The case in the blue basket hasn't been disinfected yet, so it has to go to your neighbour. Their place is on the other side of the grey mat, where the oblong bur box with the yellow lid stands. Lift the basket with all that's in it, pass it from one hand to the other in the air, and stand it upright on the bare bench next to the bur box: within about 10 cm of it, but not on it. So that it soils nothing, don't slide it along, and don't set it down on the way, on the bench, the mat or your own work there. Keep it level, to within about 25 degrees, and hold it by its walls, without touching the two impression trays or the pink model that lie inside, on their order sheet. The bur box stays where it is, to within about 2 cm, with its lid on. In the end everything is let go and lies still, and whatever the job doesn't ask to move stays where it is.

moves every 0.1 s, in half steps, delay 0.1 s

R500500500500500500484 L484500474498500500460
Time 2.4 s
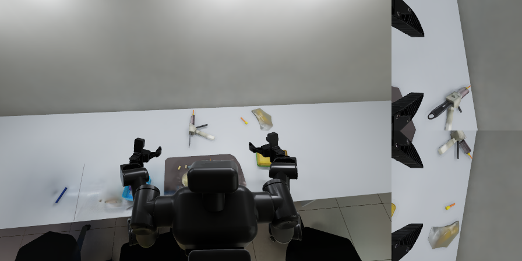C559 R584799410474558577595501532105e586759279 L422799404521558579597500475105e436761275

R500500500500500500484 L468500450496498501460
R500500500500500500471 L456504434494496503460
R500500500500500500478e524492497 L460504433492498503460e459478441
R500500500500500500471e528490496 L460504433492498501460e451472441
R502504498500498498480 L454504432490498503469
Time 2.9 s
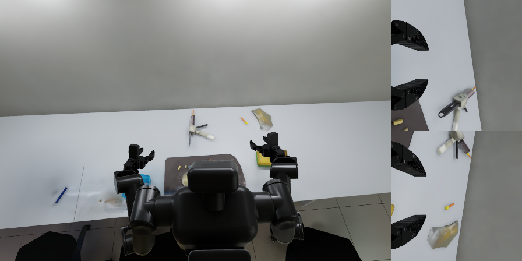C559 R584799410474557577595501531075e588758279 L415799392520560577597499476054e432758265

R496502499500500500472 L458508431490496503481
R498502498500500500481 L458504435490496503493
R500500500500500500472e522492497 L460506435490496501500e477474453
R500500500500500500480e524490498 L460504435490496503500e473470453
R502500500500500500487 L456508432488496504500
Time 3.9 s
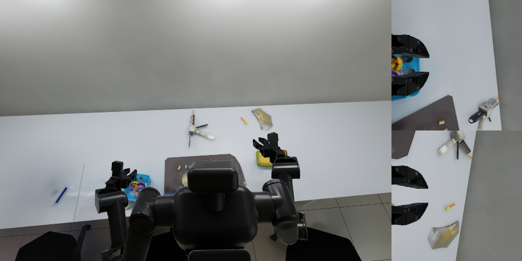C559 R584799410473557577595502532029e591757278 L395802360512573567598500482029e424746244

L464512437492498501500e488464461
L461512441492498503500
L472510458
L479508467
L483508470
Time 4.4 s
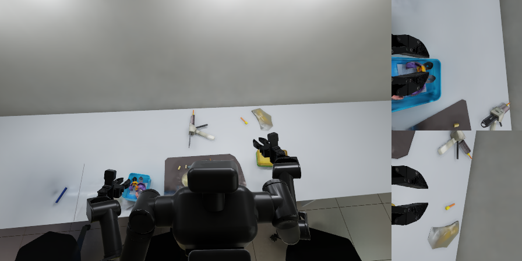C559 R584799410473557577595501532029e593756278 L387804347510577563599500483029e422740237

L483508470498498498500
L488506475e492482485
Re512494502 L489504481e490480485
Re514494502 L487506482
L489504483498498502500
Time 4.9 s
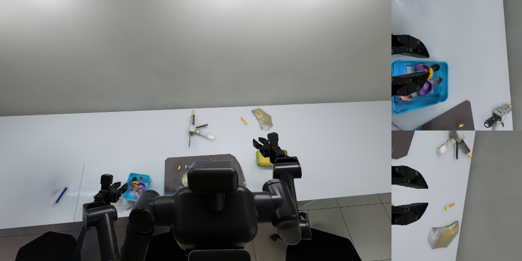C559 R584799410473557578595502532029e594755277 L384806342511577563599499484029e422737233

L492504485
L492504485
L492504489e489486494
L495502493e489488496
L497500496
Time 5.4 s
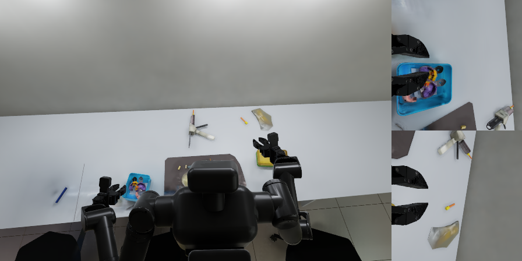C559 R584799410473557577595502532029e595755277 L383806339510577563599500485029e422735232

hold
hold
L501522510
L501544520
L504554528
L504552530
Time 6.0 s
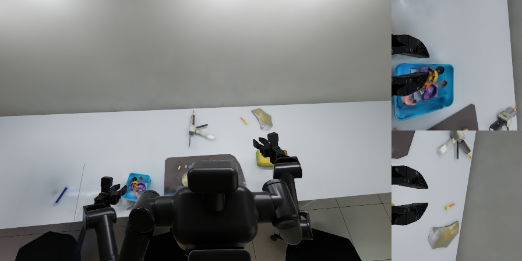C559 R584799410473557577595501532029e595755277 L382812341509578562599500485029e420737234

L507552531
L507552533
L503536522
L501520510
L498506502500502500471
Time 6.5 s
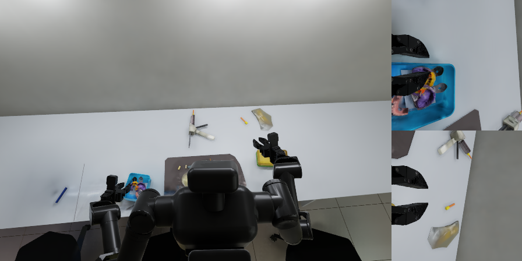C559 R584799410473557577595501532029e595755277 L384823347510578562599500485029e419742240

L500502502500502500471
L501500504500500500479
hold
hold
hold
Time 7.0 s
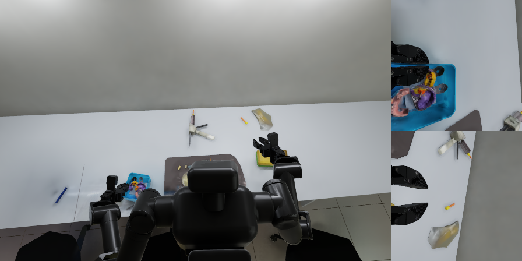C559 R584799410473557577595501532029e595755277 L383824347510578562599500484003e419742241

L500490502
L500480502
L498460502
L500446500
L500432502
L500426502
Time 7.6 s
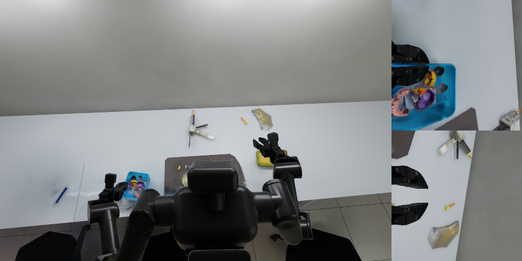C559 R584799410473557577595501532029e595755277 L384816347510578562599499485003e419740239

L499452504
L498480502
hold
hold
hold
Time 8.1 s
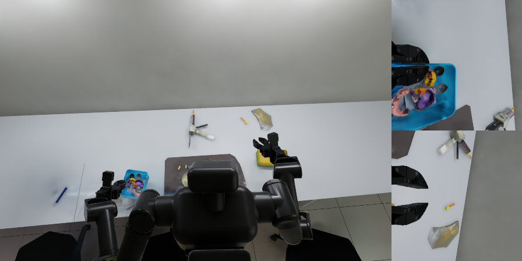C559 R584799410473557577595501532029e595755277 L383809347510578562599500485003e418738237

hold
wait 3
R486496500498498498500 L512490510
R469490498498496498500 L523480517
R460484502498494498500 L541476534500504502498
R460484502498492498500 L555480542502508502498
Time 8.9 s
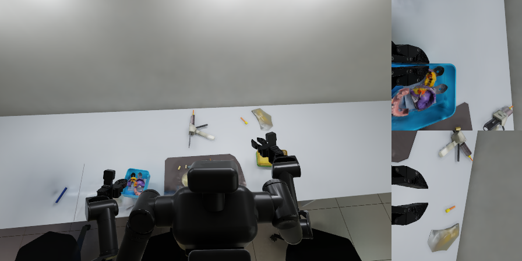C559 R580798409472559576594502533028e595755278 L386807348510578562599500484003e418739238

R462484502498492498500 L564484547502510500498
R462486502498492498500 L561490544500508500498
R460488502495490497500 L562490548502510502498
R460488502495490497500 L564492547502510502498
R460486502497490496500 L563494543500510500498
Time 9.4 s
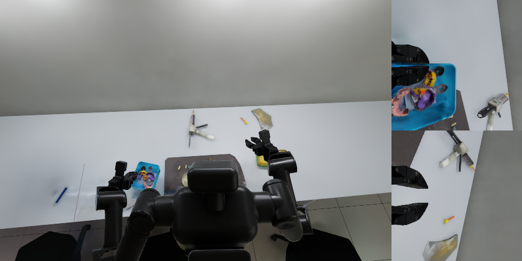C559 R570796409468562571592502540028e596755282 L402804359515578561597500477003e416742243

R460488500495490497500 L563492545500512500498
R460490502495488497500 L563492545502512500498
R460488504497488496500 L563492545502512502498
R460490500495488497500 L563494541502514502498
R460490500495488497500 L565494543502514502498
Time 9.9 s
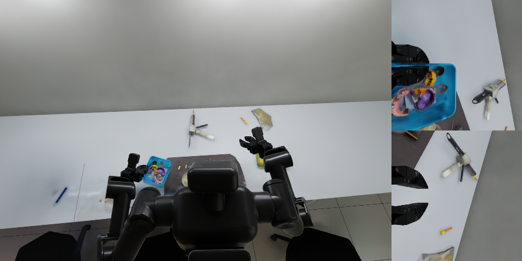C559 R561795408463566565588501548028e598754288 L417803368521578559595499467003e414745252

R460488502497488496500 L565496541500512500498
R458490502495488497500 L567494543502514500498
R458492500495488497500 L565494543502514502498
R458490502497488496500 L562498539500514502498
R460494500495488497500 L565496541500514500498
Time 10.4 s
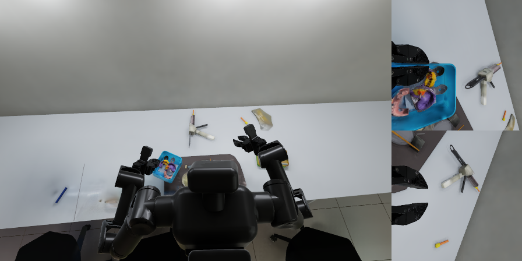C559 R552794408460570559583501556028e598754294 L432802377527578557591500458003e412749262

R460492502495488497500 L565496541502512500498
R460492502497488496500 L565496541502512502498
R460494500497488496500 L566498539502514502498
R460496500495490495500 L566498539502514500498
R462496502495490495500 L564498537500512500498
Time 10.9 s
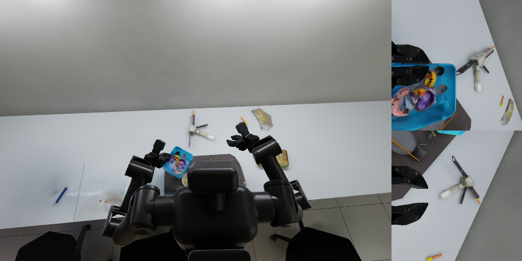C559 R541793407456573552577501564028e598753302 L449802385534578553585499447003e412752275

R458492502497490496500 L566498537500510502498
R460494500497490496500 L568496538502512502498
R458494500497490496500 L570496536502512500498
R460496502499492496500 L568496535502510500498
R458496502500494498500 L572496534502508500498
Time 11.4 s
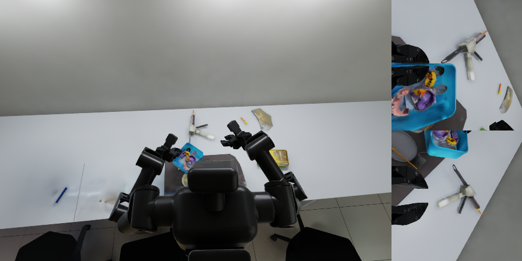C559 R531793406455577545571500571028e595751311 L467802394539578549578499438003e416754290

R458496500498494498500 L570498534500508502498
R462494502 L565496531500508500498
R468494503 L554496526502506500498
R474498502 L544496522
R486498502e497496510 L526498514
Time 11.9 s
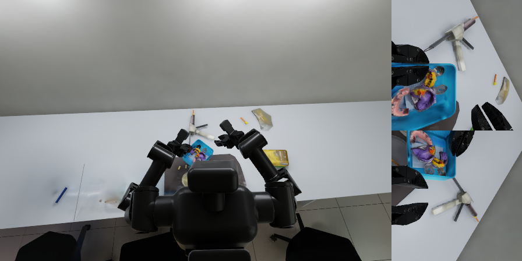C559 R522792406454578543568500573028e591752316 L482802400543578546574499433003e423755301

R488496502e501494510 L520496513
R492496503 L518498514502502502498
R488496502 L524496513
R488498500 L520498511
R490498501 L518498510
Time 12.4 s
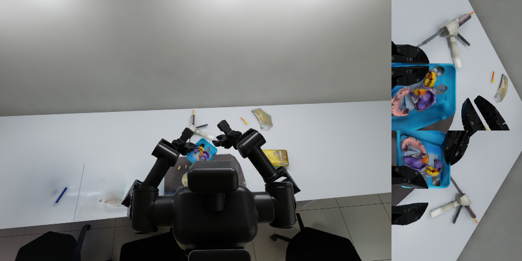C559 R519792406454578543568500573028e590751317 L487802402543578546573499432003e427756304

R490498501 L516498510
R492496503 L516498510
R492496503 L516496510
R494498503 L509498507
R496498503 L503498506
